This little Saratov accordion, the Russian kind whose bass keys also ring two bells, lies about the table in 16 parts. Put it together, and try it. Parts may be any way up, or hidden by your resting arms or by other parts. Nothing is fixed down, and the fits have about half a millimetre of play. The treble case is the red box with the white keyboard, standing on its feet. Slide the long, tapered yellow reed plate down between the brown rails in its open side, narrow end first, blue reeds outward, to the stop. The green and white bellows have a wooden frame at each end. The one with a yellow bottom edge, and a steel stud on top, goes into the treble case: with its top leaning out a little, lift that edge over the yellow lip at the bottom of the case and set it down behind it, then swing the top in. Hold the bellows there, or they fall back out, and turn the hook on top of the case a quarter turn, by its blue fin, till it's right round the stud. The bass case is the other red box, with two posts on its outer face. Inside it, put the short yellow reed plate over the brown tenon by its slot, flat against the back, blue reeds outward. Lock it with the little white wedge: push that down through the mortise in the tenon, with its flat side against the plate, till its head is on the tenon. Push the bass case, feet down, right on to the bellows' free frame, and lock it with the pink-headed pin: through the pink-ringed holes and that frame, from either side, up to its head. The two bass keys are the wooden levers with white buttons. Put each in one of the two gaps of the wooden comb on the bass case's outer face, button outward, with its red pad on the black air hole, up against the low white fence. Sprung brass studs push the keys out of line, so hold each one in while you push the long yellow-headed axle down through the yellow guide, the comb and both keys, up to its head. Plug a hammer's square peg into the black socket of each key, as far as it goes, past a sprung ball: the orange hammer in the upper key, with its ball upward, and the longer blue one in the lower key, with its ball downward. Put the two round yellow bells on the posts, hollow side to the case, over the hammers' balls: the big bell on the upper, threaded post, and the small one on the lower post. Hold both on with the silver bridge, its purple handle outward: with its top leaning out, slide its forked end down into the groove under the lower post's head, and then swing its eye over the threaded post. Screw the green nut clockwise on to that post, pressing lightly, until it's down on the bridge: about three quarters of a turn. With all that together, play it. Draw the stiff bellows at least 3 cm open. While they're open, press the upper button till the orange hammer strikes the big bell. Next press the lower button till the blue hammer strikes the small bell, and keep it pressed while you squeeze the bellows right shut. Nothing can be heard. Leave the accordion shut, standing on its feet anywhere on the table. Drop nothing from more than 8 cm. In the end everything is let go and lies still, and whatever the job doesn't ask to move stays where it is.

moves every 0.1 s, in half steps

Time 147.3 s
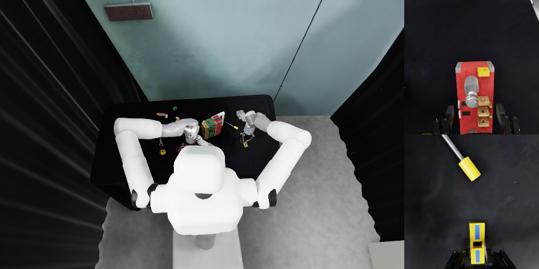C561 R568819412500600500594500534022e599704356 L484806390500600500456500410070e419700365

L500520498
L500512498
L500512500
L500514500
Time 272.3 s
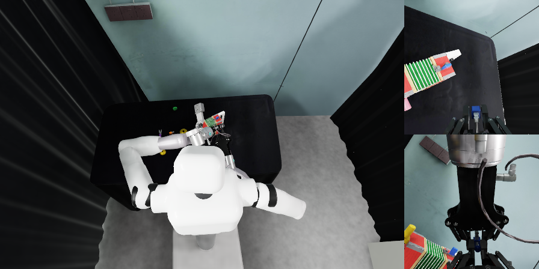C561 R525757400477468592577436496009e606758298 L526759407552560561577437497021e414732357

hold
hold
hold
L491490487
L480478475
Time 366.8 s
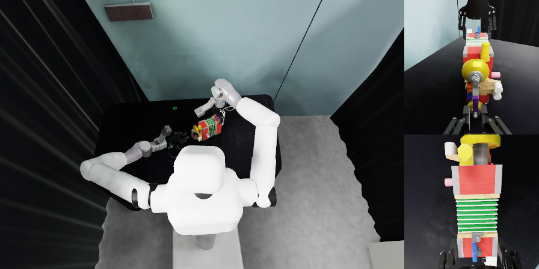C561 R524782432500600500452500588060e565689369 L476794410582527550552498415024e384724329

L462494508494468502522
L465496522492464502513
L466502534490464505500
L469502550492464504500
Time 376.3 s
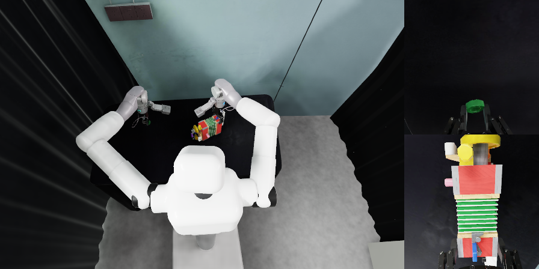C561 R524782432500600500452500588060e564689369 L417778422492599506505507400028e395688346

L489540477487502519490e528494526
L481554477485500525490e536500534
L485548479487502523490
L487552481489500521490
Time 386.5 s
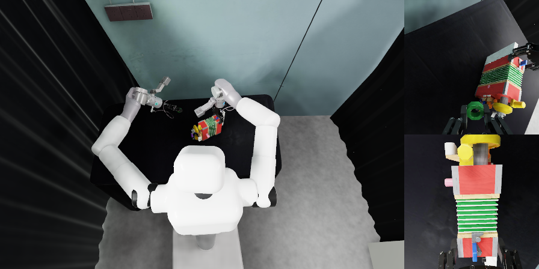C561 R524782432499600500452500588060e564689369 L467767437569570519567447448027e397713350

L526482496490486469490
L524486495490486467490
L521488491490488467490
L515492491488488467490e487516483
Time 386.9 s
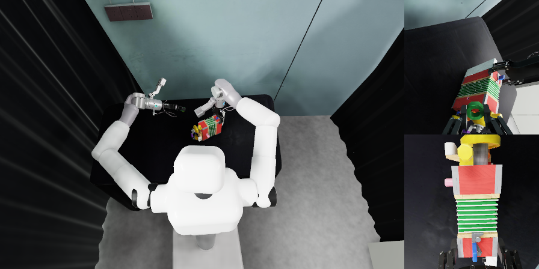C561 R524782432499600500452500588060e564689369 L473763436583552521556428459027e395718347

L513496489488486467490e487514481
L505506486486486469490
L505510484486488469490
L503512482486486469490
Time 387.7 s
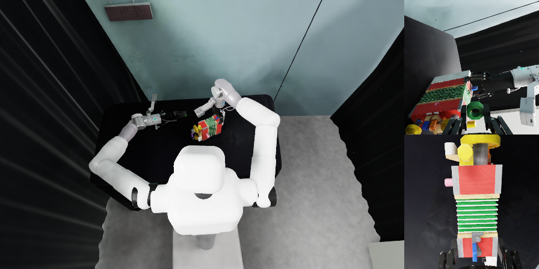C561 R524782432499600500452500588060e564689369 L475766429593514533520403485027e390729336

L497546458478486473490
L499552450478486475490
L501556446476486475490
L500540460483492485490
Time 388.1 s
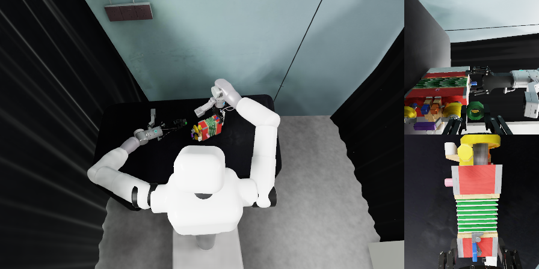C561 R524782432499600500452500588060e564689369 L475775421591503541503400501027e388734329

L502536462487494491490e496528464
L502528466487492489490e498528462
L504536460485494489490
L502526470490496493490
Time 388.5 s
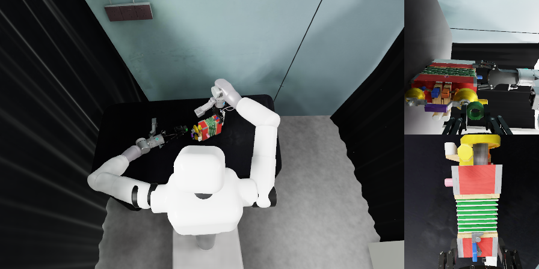C561 R524782432499600500452500588060e564689369 L476781414590501544497400509027e388738323

L503518478492496494490
L509514487494496496490
L514510493e509522487
L516506497498500496490e511526487
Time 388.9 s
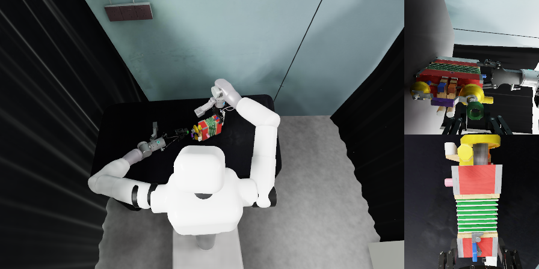C561 R524782432499600500452500588060e564689369 L478784412589500546494401513027e388741321

L516504497
L514506499498498498490
L512504499498498498490
L512502497
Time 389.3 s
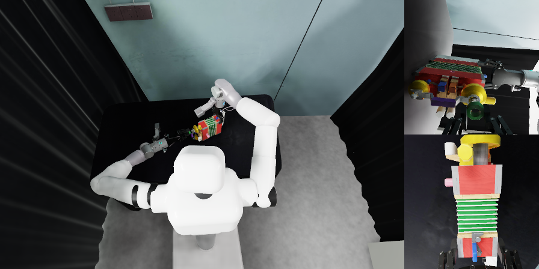C561 R524782432499600500452500588060e564689369 L480785412588499547491401514027e389743320

L508502500e507516490
Le505514490
hold
hold
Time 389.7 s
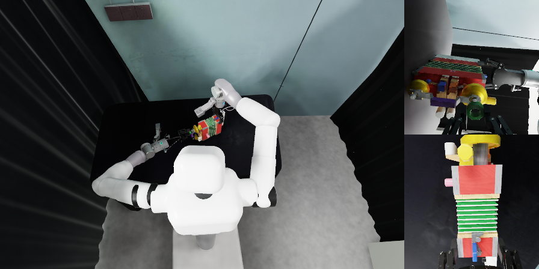C561 R524782432499600500452500588060e564689369 L481785412588499547491401514028e390745319

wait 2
L502500500498500500490
L504502500498498500490
L506498502
L506500502
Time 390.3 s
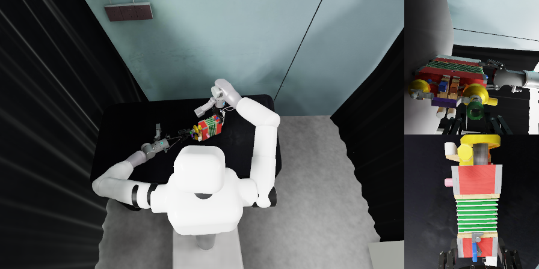C561 R524782432499600500452500588060e564689369 L482785412588499548491402515028e391746319

L508498504e509518489
L508498506e511522487
L508498506
L506500504
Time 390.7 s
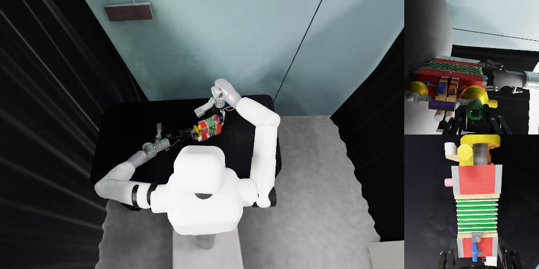C561 R524782432499600500452500588060e564689369 L483785413588499548491402515028e392748318

L506500504
L504500504
L506500504e509516489
L506500504e511520487
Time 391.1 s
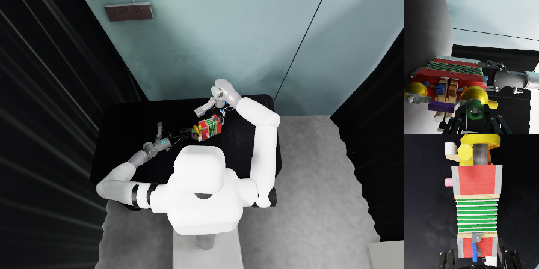C561 R524782432500600500452500588060e564689369 L484785413588500548491401515028e393750317

L500500500
L500500500
hold
hold
L500500500541500524490
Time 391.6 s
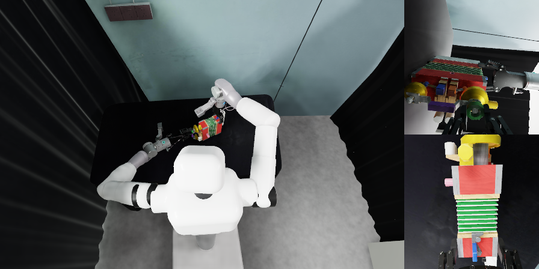C561 R524782432500600500452500588060e564689369 L484785413588499548495401509028e394751317

L502500500583500545490
L500500500593500551490
L498500498593500551490
L496500498593498551490
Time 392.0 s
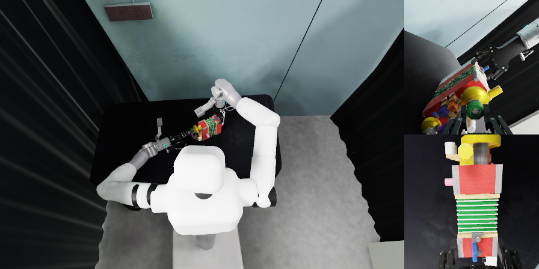C561 R524782432500600500452500588060e564689369 L484785413588500548530423444027e394751317

L496500498593498551490
L502500500593500551490
L504500504593500553490
L502498504593500551490e508508502
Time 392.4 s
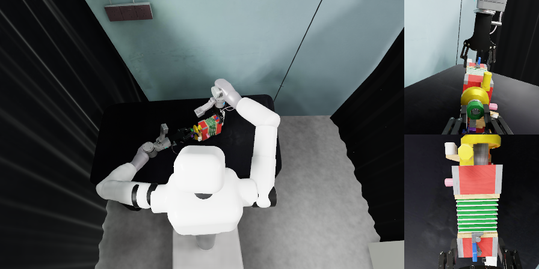C561 R523782432499600500452500588060e564689369 L484785414588501547547495412027e393750317

L500500502593500551490e508510498
L500500502593498549490
L498500502587498545490
L498500500552500527490
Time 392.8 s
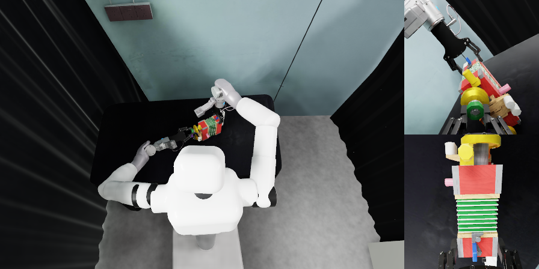C561 R523782432499600500452500588060e564689369 L484785414588500548537562431027e395752317

L496500502550498527490
L500500502543498523490
L502500502550498525490
L502500500543500523490
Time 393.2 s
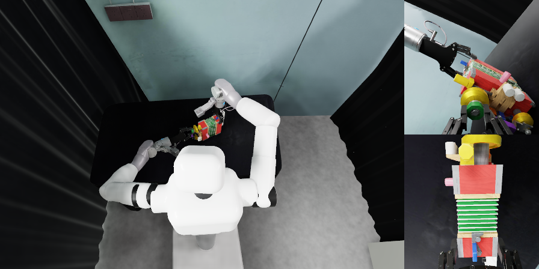C561 R523782432499600500452500588060e564689369 L484785414588500548523588459027e396753316

L500500502550500527490
L500500502543500523490
L498498500556498529490
L498500500585498545490
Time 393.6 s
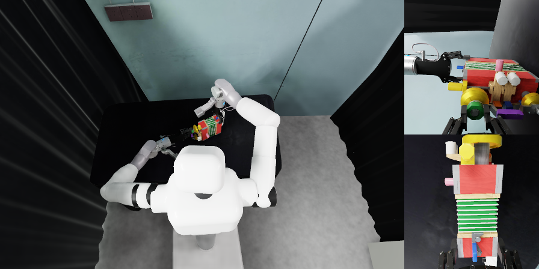C561 R523782432499600500452500587060e564689369 L484785414587500548499600501027e396754316

L500498500593500551490
L504498502566500536490
L502498502539500522490
L500498500531500518490
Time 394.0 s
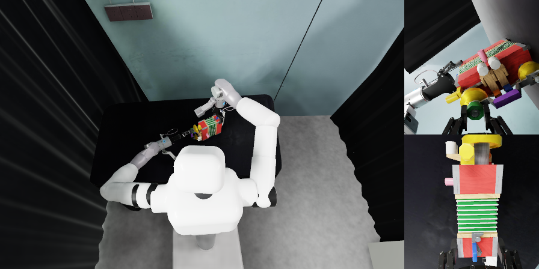C561 R524782432500600500452500588060e564689369 L485785415587500549476586544027e396753316

L498498498533500518490
L498498498533500518490
L502500500531500518490
L502498502519500509490
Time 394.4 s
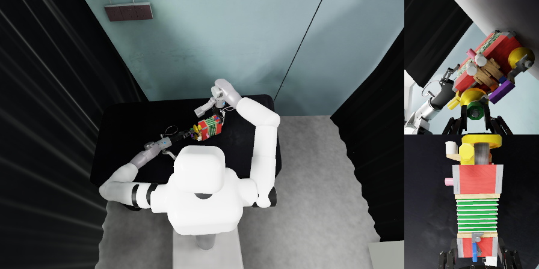C561 R524782432499600500452500588060e564689369 L485785414587500549466571562027e396753316

hold
hold
L504498502
L500500500
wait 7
L500500500500500500514
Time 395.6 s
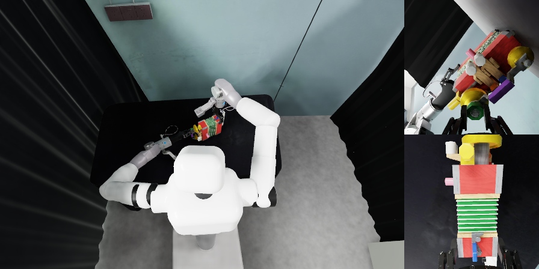C561 R524782432500600500452500587060e564689369 L485785414587499549466570563028e396753317

L500500500500500500509
L500500500500500500506
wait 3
L496500496
L490500495
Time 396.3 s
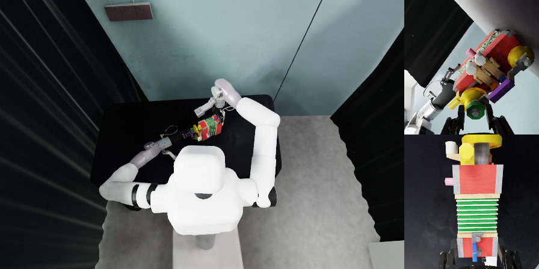C561 R524782432500600500452500587060e564689369 L485785414587499549466570563036e396753317

L486502493
L485502491
L488500493
L492500496461500478500
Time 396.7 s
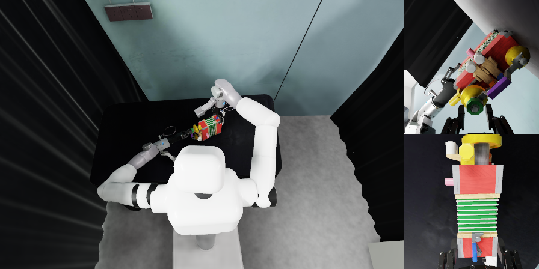C561 R524782432500600500452500587060e564689369 L482785413587499549469575558036e394752315

L496500498421500457500
L500502498409502451500
L500502498411502451500
L500502498411502451500
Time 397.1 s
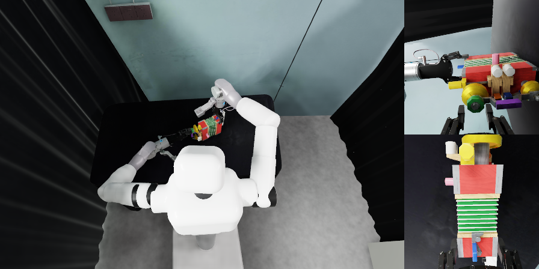C561 R524782432500600500452500587060e564689369 L482785413587499549503600497036e395752315

L502504496411502451500
L502504498419502457500
L502504494448504473500
L502502494450502473500
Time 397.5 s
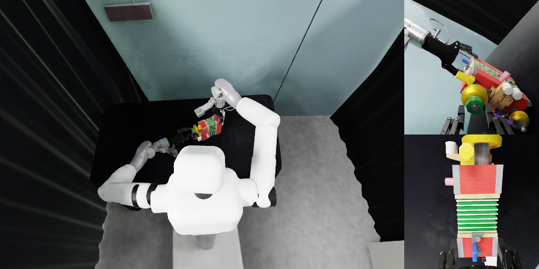C561 R524782432500600500452500587060e564689369 L482785413587499549530580448036e395752315

L498502498459500478500
L502504494452504475500
L500500498459502478500
L502504496446502473500
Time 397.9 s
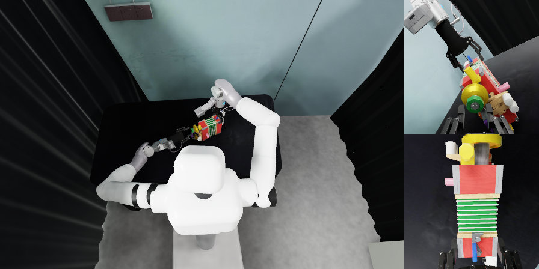C561 R524782432500600500452500587060e564689369 L482786413587500549540557428036e394751316

L502500498421502457500
L502502494411504451500
L502500494409504451500
L502500494411502451500
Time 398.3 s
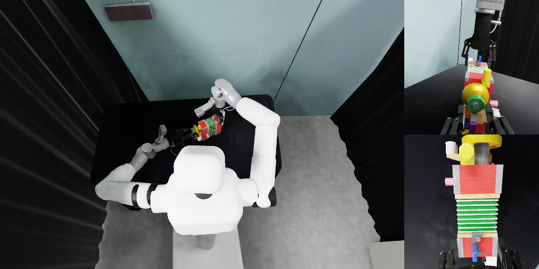C561 R524782432500600500452500587060e564689369 L482786413588500548548486413036e393749316

L502498496413502451500e503508488
L500498496411502449500e505510488
L502496498450500471500
L502498498490502495500
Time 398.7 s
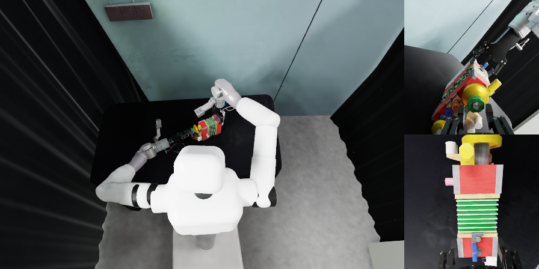C561 R524782432500600500452500587060e564689369 L482786412588500548534430437036e393751315

hold
hold
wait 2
L506496502
L510498505502502500500
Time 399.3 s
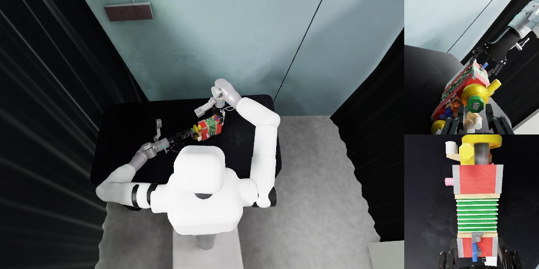C561 R524782432499600500452500587060e564689369 L483786413588499547533430437036e393751315

L512498505
L510498505
L512500505500502500500
L510500505
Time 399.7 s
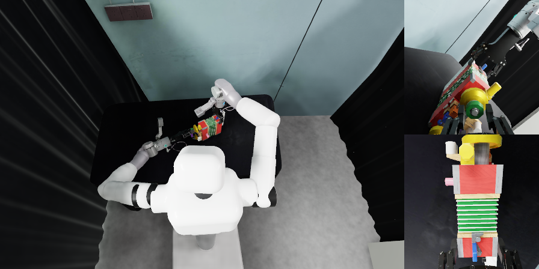C561 R524782432499600500452500587060e564689369 L485785414589499547533430436036e395752317

L506502502500502500465
L502502500500502500465
L502502500500500500473
L502502500500500502473
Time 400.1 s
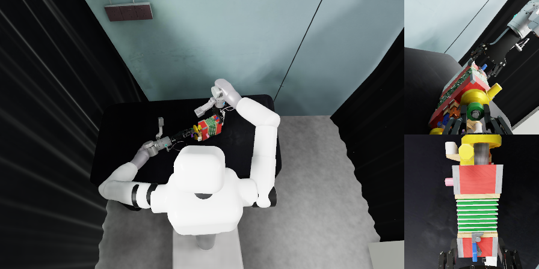C561 R524782432499600500452500588060e564689369 L485785414589499546532431436028e395752317

L502502498500500502474
hold
hold
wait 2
L500502498541500522490
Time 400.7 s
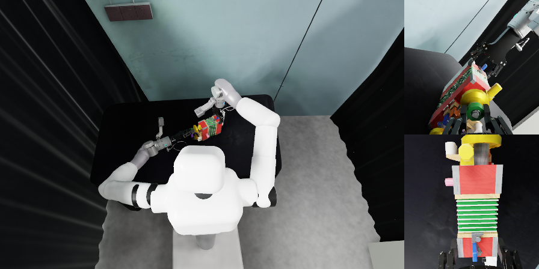C561 R524782432499600500452500588060e564689369 L485785414589499546535436431028e395752317

L500502498583500543490
L498500498566500534490
L500502500539500520490
L502502502533500518490
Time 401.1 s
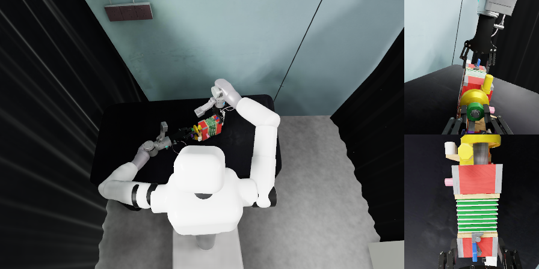C561 R524782432499600500452500588060e564689369 L485785414589499545544480413027e395752318

L506502504533500516490
L504502504531500516490
L502502502531500516490
L498502498533500518490
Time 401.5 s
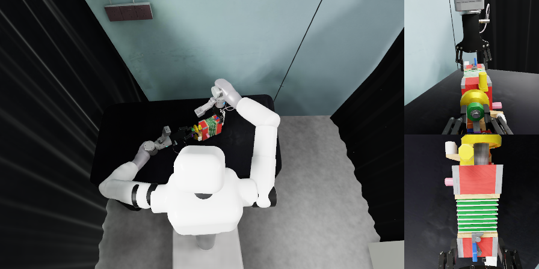C561 R524782432500600500452500588060e564689369 L486785415589499545545504411027e395752319

L498502498533498516490
L498502500531498516490
L498502500531500516490
L500502500531500518490
